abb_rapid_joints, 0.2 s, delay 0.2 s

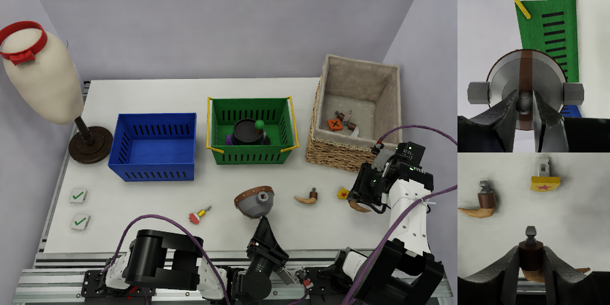R joints -29 64 47 -53 -19 -6, 208 -358 106, 44 13 -89, -26 -93 -26, 24. L joints -97 120 47 65 -68 91, 128 -96 116, 88 -48 -6, 2 15 -99, 15. Camera -162 3 941, 53 0 -85, -1 -100 0
T_ROB_R: MoveAbsJ [-28.8,64.4,47.2,-53.1,-18.6,-6.3], vmax, fine, tool0;
T_ROB_R: g_MoveTo 23.6;
T_ROB_L: MoveAbsJ [-96.9,120.2,47.0,65.2,-67.9,90.6], vmax, fine, tool0;
T_ROB_L: g_MoveTo 15.1;

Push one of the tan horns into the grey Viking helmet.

T_ROB_R: MoveAbsJ [-20.5,66.8,57.5,-70.7,-31.3,12.8], vmax, fine, tool0;
T_ROB_R: g_MoveTo 0.0;
T_ROB_L: g_MoveTo 0.0;
